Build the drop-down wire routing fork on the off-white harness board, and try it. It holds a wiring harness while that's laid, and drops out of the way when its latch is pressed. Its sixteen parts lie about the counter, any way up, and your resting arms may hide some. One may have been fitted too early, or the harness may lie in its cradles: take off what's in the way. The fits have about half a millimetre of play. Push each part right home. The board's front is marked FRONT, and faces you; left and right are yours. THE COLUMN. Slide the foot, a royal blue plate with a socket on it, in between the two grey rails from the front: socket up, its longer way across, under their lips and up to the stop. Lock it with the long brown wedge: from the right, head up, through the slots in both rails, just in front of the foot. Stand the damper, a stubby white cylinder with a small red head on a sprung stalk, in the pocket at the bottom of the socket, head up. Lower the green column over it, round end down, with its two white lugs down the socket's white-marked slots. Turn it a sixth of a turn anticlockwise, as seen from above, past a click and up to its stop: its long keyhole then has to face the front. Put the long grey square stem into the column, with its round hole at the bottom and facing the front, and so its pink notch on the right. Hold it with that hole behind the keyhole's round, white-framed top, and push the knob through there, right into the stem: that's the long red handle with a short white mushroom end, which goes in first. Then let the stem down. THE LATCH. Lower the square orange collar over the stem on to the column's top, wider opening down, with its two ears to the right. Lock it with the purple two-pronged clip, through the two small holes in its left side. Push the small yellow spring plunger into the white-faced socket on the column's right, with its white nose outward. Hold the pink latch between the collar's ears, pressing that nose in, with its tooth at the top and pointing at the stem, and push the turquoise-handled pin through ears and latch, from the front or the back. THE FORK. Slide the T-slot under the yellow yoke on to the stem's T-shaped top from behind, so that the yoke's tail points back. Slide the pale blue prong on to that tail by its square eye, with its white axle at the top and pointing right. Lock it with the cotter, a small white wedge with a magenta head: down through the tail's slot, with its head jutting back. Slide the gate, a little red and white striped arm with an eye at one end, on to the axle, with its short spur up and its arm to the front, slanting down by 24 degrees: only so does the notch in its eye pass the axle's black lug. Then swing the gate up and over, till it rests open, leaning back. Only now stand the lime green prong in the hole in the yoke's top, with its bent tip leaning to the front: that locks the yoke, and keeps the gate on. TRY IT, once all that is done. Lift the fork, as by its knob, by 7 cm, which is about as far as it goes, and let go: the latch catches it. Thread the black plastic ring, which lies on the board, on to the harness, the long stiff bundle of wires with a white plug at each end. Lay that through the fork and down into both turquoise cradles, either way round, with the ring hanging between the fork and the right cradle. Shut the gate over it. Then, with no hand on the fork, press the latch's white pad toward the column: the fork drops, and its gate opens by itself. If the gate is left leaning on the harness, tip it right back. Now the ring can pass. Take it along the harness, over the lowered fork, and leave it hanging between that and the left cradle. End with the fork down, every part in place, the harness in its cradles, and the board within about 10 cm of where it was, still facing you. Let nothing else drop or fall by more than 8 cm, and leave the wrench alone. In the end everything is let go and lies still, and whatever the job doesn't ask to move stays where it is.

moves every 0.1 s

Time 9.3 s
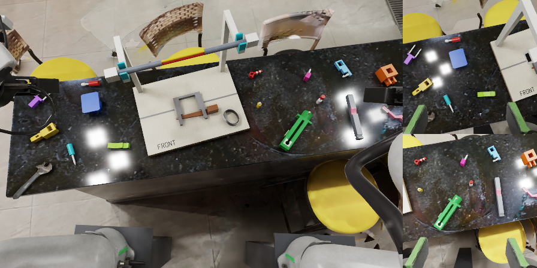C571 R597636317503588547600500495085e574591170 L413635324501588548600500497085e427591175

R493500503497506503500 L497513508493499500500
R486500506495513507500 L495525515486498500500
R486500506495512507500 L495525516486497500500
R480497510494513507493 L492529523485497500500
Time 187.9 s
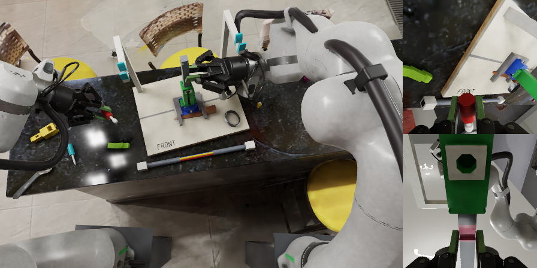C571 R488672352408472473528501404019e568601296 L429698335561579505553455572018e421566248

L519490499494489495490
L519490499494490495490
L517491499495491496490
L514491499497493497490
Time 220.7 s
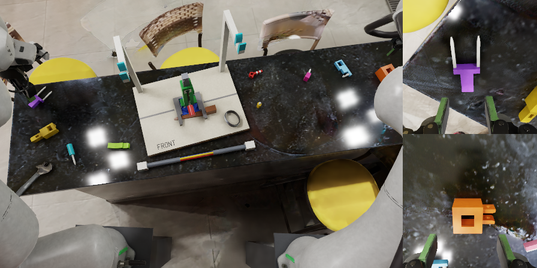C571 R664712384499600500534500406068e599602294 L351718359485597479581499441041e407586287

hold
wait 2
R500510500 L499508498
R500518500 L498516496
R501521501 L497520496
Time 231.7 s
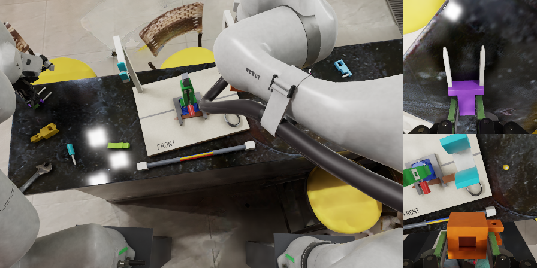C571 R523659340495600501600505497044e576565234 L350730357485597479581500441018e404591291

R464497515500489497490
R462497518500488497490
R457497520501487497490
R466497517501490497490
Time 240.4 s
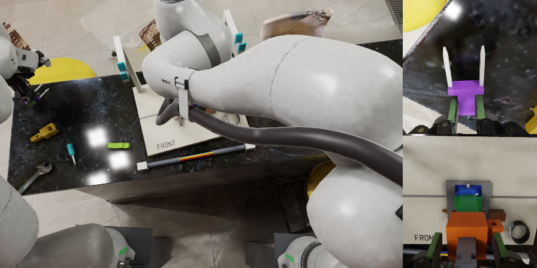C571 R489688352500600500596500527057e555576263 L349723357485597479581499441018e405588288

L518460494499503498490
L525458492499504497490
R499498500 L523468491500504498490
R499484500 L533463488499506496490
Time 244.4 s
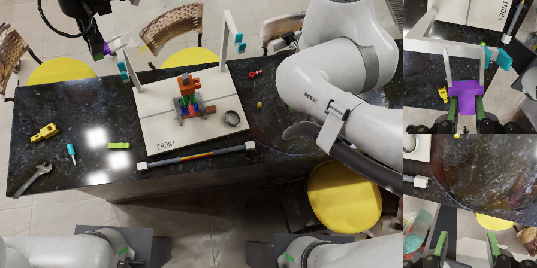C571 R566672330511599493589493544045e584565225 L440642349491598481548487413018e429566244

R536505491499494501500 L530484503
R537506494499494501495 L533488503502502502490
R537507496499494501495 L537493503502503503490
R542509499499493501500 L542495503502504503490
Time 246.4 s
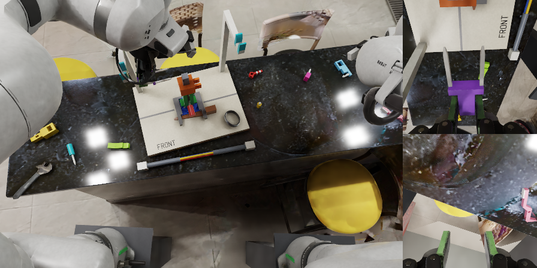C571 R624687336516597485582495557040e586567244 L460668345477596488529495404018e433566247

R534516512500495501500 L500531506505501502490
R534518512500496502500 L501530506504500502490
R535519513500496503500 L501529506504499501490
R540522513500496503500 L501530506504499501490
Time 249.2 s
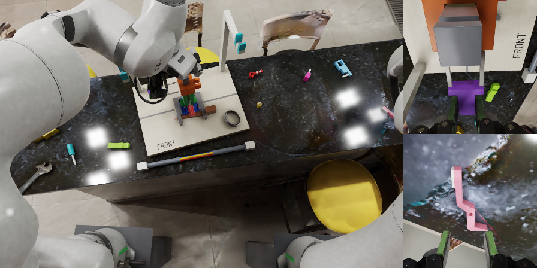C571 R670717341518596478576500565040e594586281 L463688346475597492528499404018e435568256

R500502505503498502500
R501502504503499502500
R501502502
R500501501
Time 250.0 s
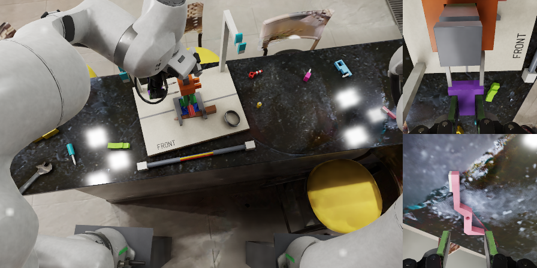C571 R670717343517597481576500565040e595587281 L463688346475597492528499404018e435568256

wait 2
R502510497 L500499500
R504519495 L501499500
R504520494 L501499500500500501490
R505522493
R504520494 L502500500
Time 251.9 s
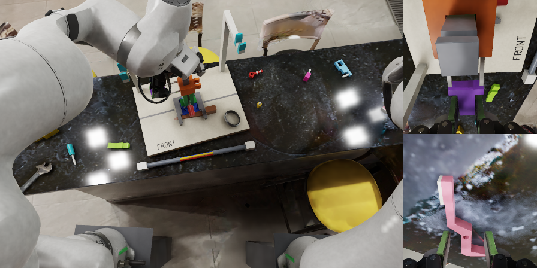C571 R673729340517597481576500565040e598592286 L465688347475596492528500404018e435568256

L503501501
L501501501
hold
hold
hold
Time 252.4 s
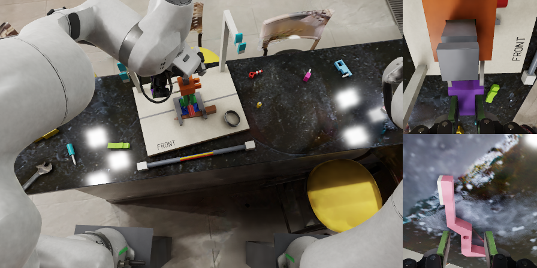C571 R673729340517597481576500565040e598592286 L466688347475596492528500404018e435569257

hold
hold
hold
hold
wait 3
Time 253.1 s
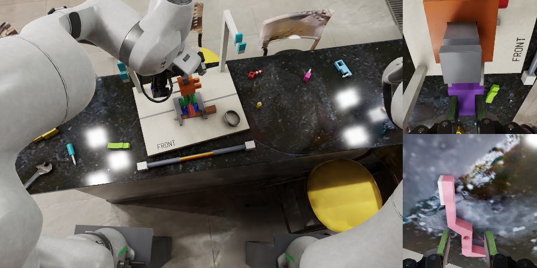C571 R673729340517597481576500565040e598592286 L466688347474596492528499404018e435569258

R499498500500499500460 L508500502
R499498500500499500460 L514500504
R499498500500500500463 L515500504
R499498500500500500473 L516501504
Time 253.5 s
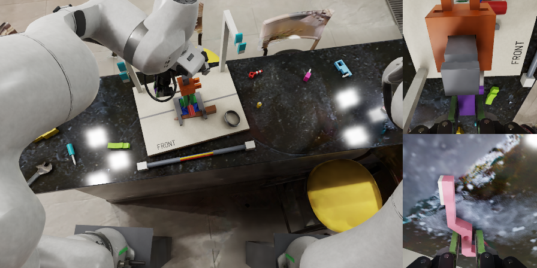C571 R673729340517597481575500566015e598592286 L468688348474596492528499404018e436569259

R499499500500500500483 L515500505500501500490
R499499500500500500488 L513500504
R499499499499500500488 L512500504
R500500500499500499488 L511501503
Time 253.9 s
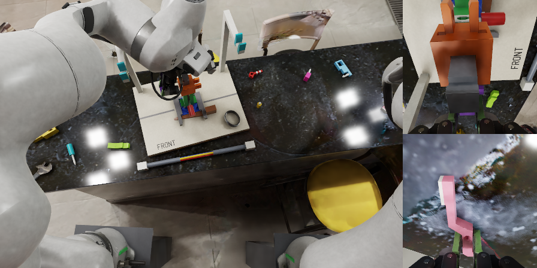C571 R673729340517597481575500566012e598592286 L472688349474596492527499404018e437570261

R500500499 L511500503
L511500503
L509500503
L506500502
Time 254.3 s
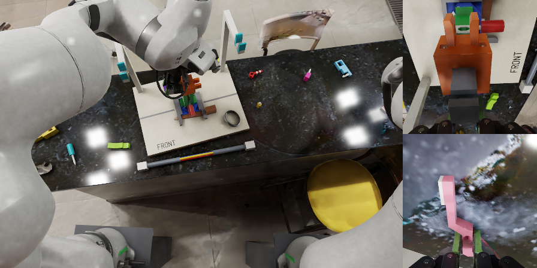C571 R672729340517597481575500566012e598592286 L475688350474596492527499404018e437571262

L504500501
R502499499 L502500501
R502499499 L502500500
R502499499 L502500500
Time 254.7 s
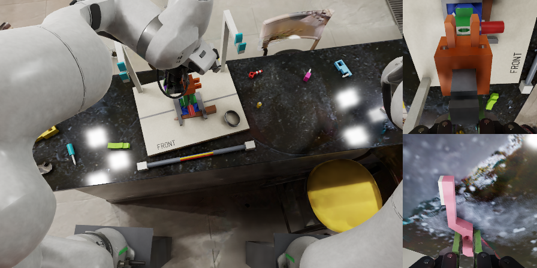C571 R672729340517597481575500566012e597592286 L475688350474596492527499404018e438571263

L502500500
L502500500
L502500500
L502500500
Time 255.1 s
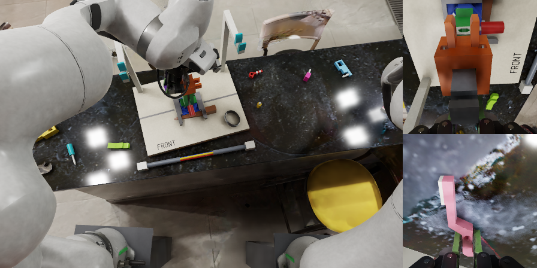C571 R672729340518596480575500566012e597592286 L475688350474596492527499404018e438571263

hold
hold
hold
R498486499 L501501500501500499514
R495471499 L501501500501500499513
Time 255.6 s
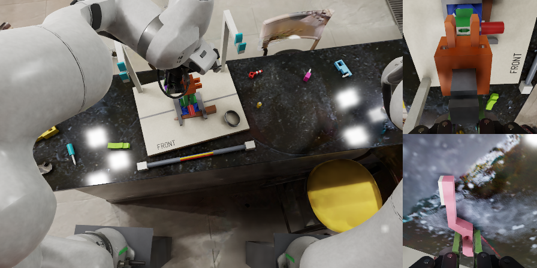C571 R673728340518596480575500566012e597591286 L475688350474596492527499404021e438571263

R494470499 L501501500501500499513
R481469498501499501490 L500501501501500499506
R468472495501497502490
R457474493501496502490 L498501501
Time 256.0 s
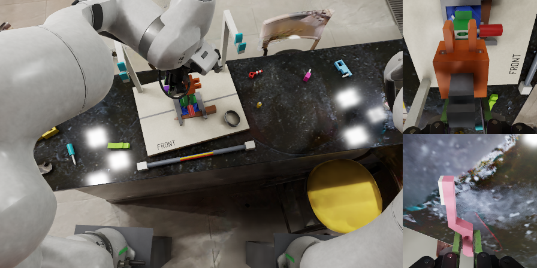C571 R669720340519596480574499567012e594586281 L476688350474596492527500404031e438571263

R464481493501497502490 L498501501
R461486492501497502490 L500493501
R459491491501496501490 L501486501
R454493490501496501490 L503479501
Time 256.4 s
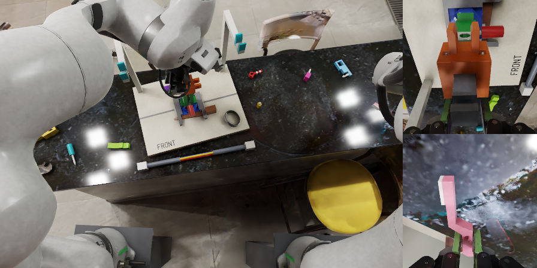C571 R657717338519596480572501570012e590581276 L477687351475597493527500404031e438571262

R463494493501496501490 L502479500
R462494495502496501490 L502474493499499500500
R461494495503496500490 L501471487498498500500
R457494495503496500490 L502467483498497500500
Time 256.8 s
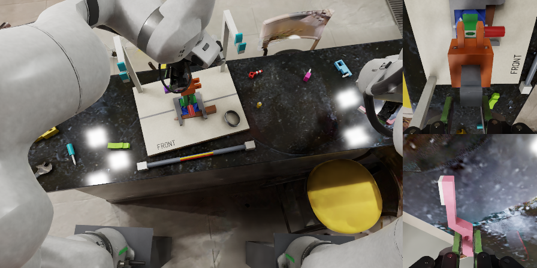C571 R645717336519596479569502572012e586578271 L477682352476597494529502404031e437570260

R465495497503497500490 L502472484498498500500
R463495498504496501490 L498481473498495500500
R462495498504496501490 L494491462498492499500
R457494497504496501490 L490498452499489499500
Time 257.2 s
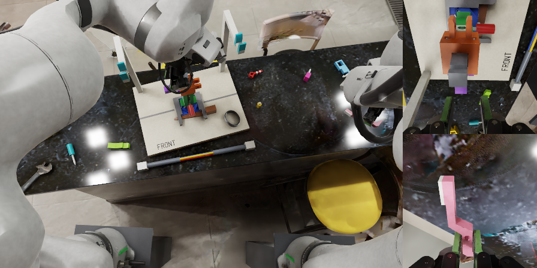C571 R634716334520596480566502575012e583575267 L478677347477597493534501406031e437568255

R464494499504497501490 L490499457499491499500
R461494500504496501490 L489498455501492499500
R459494500504496501490 L489498454502491499500
R454495499504496501490 L488499451503490498500
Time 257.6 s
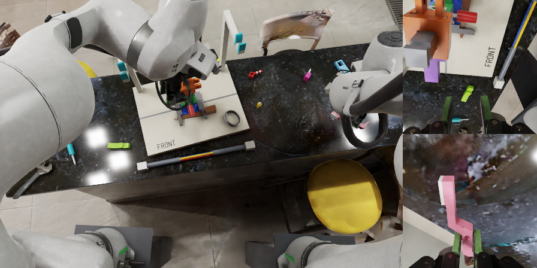C571 R622716332521596480564502577012e581573263 L475678336479597490543500410031e435566246

R463495500504497501490 L490499460503492498500
R462495500504496501490 L489499459503493498500
R460494500504496501490 L490499456503492498500
R455494500504496501490 L490499452503491498500
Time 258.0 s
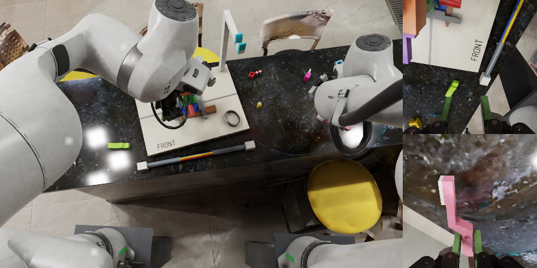C571 R610716331521596481561502579012e580571259 L473678325480597489550500414031e433566236

R463494501504497501490 L492499460503494498500
R462494500503496501490 L492498460504493499500
R460494499503496502490 L492499458504492499500
R455494498503496502490 L492500454504491499500
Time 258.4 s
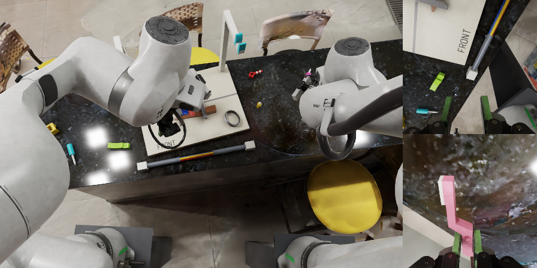C571 R599716330522596483558501582012e578570256 L471679315482598489557502418031e431566225

R464494499503497501490 L494500462503493499500
R462495499502496501490 L495499474503496499500
R460497498502496501490 L497498485502498499500
R455498498502496501490 L499499491
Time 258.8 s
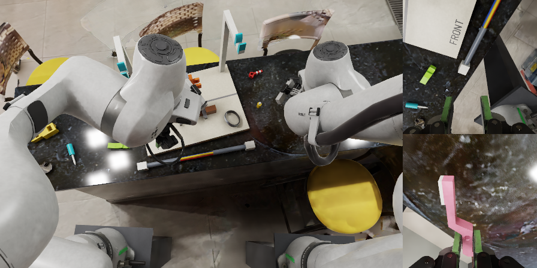C571 R587716328522596485554501584012e576569255 L469678308482598491560504420031e428567217

R464497499502497501490 L501500493
R470506499502497501490 L501501494
R476514500502498502490 L501500495
R479519501 L501500496
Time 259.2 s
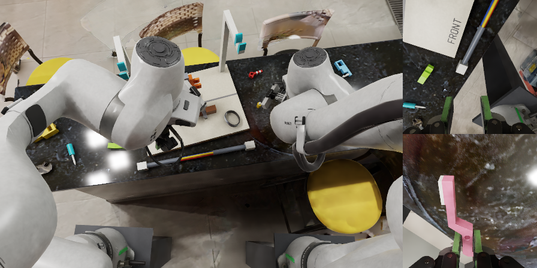C571 R578718326523596486551500586012e574569255 L469679307483598491561503421031e428568215

R481522503 L501499498
R483521505501499502490
R486517507
R489515508
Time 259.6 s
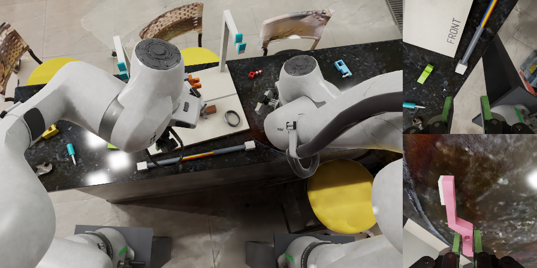C571 R575723325523596486550501587012e572571258 L469678306483598491561504421031e428568214

R492513509
R493513510502501502490
R493513510502501502490
R493513510
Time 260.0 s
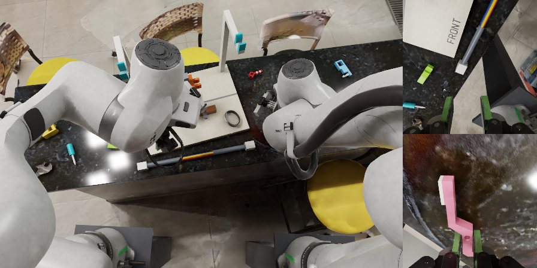C571 R575726325523596486549501587012e571572260 L470678307483598491561504421031e428568214

R493514510
R493512510
R493509510
R493506510
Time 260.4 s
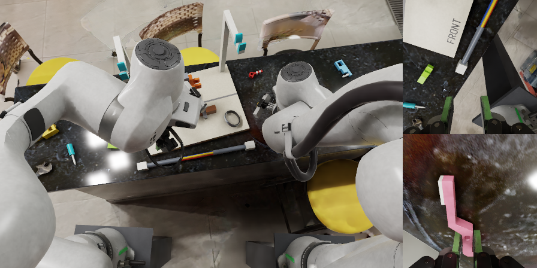C571 R575728324523596486549501587012e570573262 L470678307483598491561504421031e428568214

R493504511
R493503511502501502490
R495503509
R497502506
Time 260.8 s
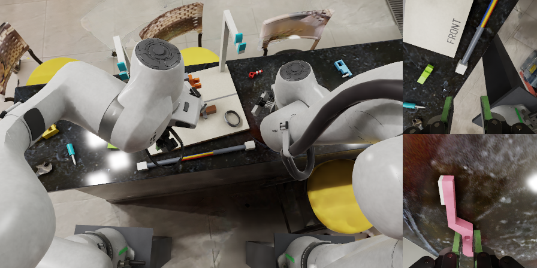C571 R573729326522597487550500587012e569573263 L470678307483598491561504421031e428568214

R500502504
R501501502
hold
hold
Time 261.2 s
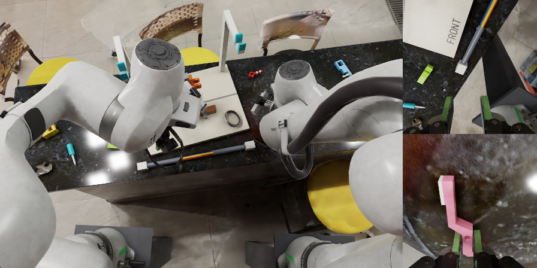C571 R573729327522597487551500586012e569574264 L470678306483598491561503421031e428568214

hold
hold
hold
R500499499500499500514
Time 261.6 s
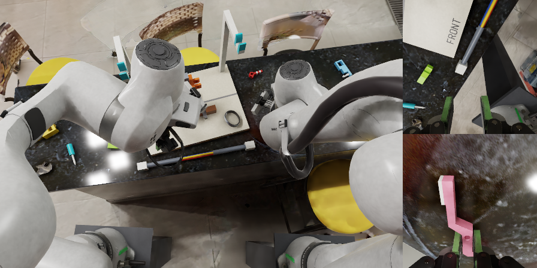C571 R573729327522597487551500586012e569574264 L470679306483598491561503421031e428568215

R500499499500500500513
R500499499500500500513
R500499499500500500505
hold
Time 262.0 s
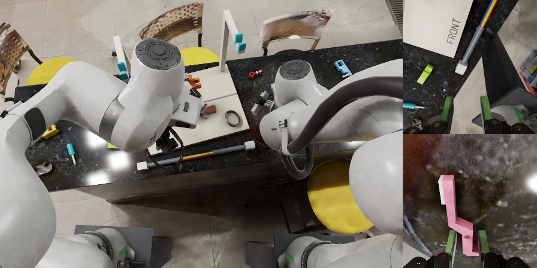C571 R573729327522597487550500586025e569574264 L470678307483598491561503421031e428568215

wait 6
R497486501
R495474503
R490459507501500502500
R485447510502501504500
R479452518506503510507
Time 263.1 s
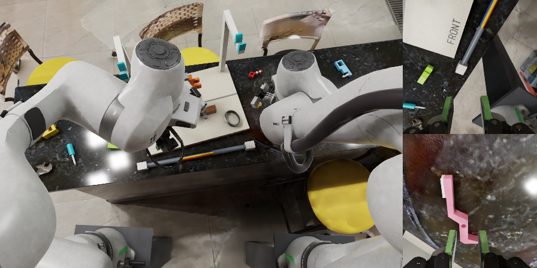C571 R570720331518598490551499586026e571571258 L470678307483598491561503421031e428568215

R474462525510504515507
R472473529511504518511
R472482532513504519506
R481491523509503513505
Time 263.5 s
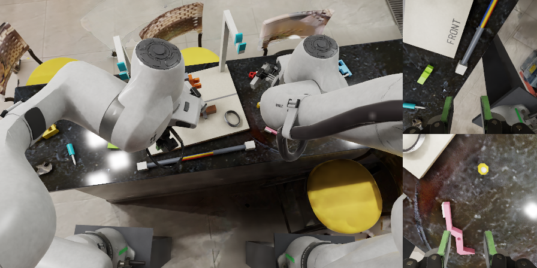C571 R561710340500600502555499583038e574568252 L470678307483598491561503421031e428568215

R483493522509503512500
R483493522509503512500
R483494522509503512500
R486502518507502509500
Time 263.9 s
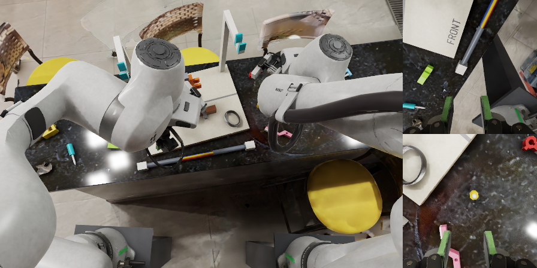C571 R556708346486598511558499581038e574569252 L470678307483598491561503421031e428568215

R490509515505502506500
R492514513503501503500
R494517512502501502500
R494516512
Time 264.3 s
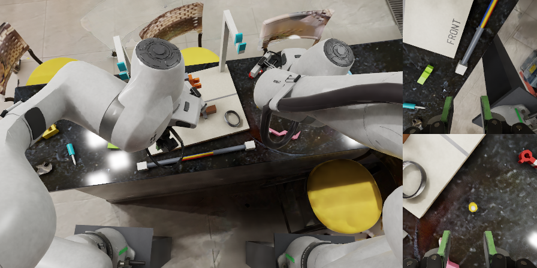C571 R553709348481597515559499581038e572569254 L470678307483598491561503421031e428568215

R495515512502501501500
R495514513502501502500
R495514512
R496513512
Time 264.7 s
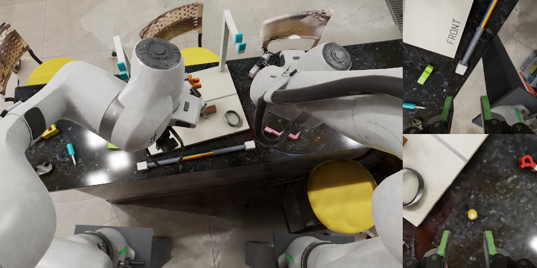C571 R551712350479596517560499580038e571570256 L470678307483598491561503421031e428568215

R497510510
R498508509
R499507507
R499506507
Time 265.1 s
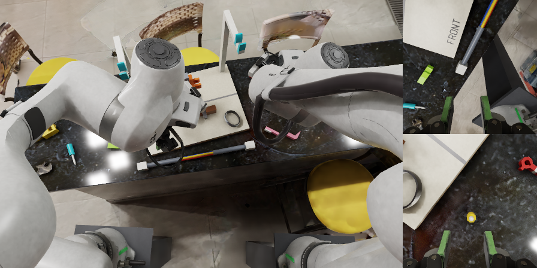C571 R551712351479596517560499580038e570571258 L470678307483598491561503421031e428568215

R499506506
R499506506
R499506505
R500505504
R500503503
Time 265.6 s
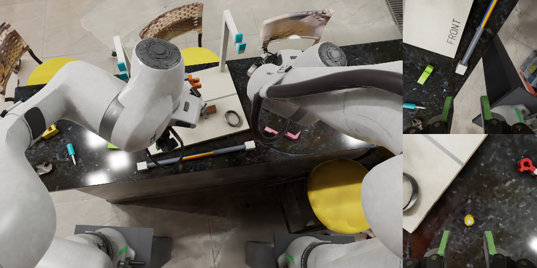C571 R551714352480596517560499580038e569572260 L470678307483598491561503421031e428568215

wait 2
R500498499
R500498499
R500498498
R500498498
R500498498
R500498498
R500498498
R500498498
R498508500499496501500
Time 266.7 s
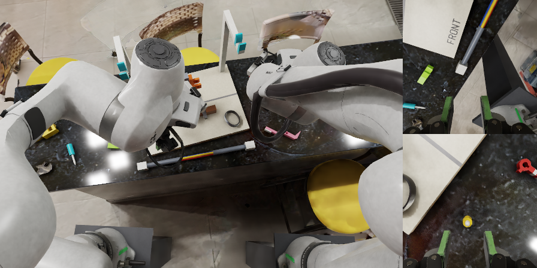C571 R551714353480596517560499580038e569572261 L470678307483598491561503421031e428568215

R497516502498493500500
R496519503498492500500
R496523504497494500500
R495524506497497500500
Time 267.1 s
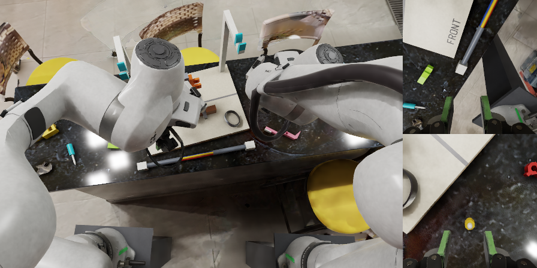C571 R550718352479597515555499584038e568573263 L470678307483598491561503421031e428568215

R495522506
R496520506
R497518506
R497516507
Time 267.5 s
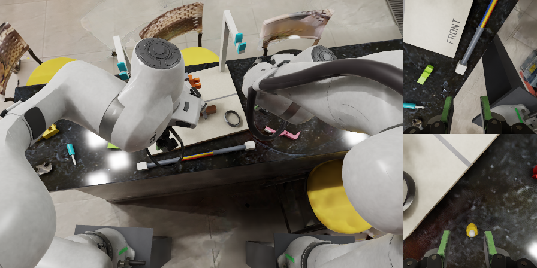C571 R549722352478597513554501584038e567575267 L470678307483598491561503421031e428568215

R498516507
R498515507
R499513506
R499511506
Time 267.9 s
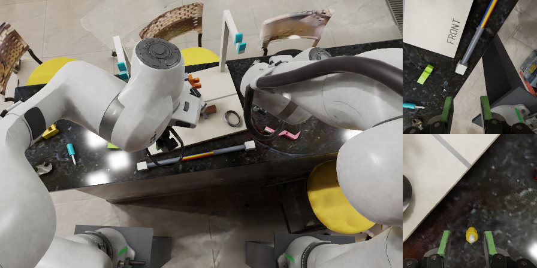C571 R548724353478597513554501584038e566577269 L470678307483598491561503421031e428568215

R500508506
R500507505
R500506505
R500506504
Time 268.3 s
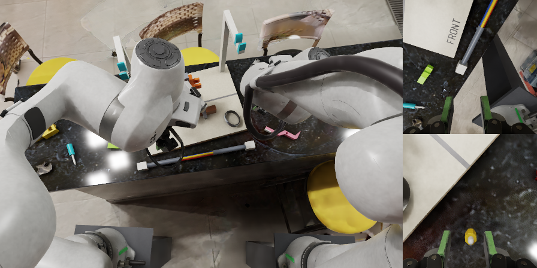C571 R548725353478597513554501584038e566577270 L470678307483598491561503421031e428568215

R500506504
R500505503
R500503502
hold
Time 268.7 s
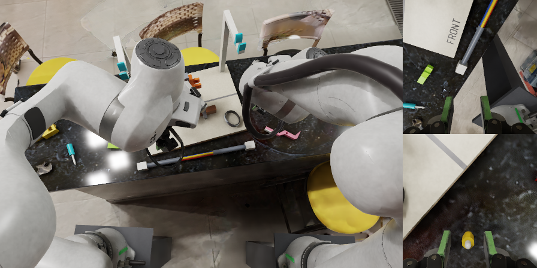C571 R548726354479597513554501584038e566578271 L470678307483598491561503421031e428568215

hold
hold
hold
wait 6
R500499499501500500462
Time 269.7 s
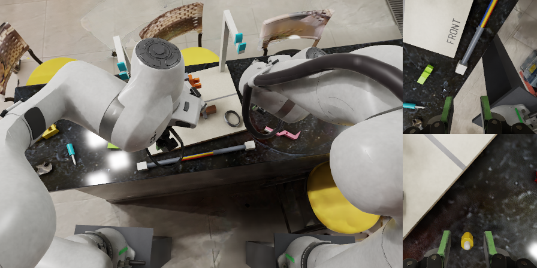C571 R548726355479597513554501584037e566578271 L470678307483598491561503421031e428568215

R500499499501500500462
R500499498500499500465
R500499498500499500475
R500499498500500500485
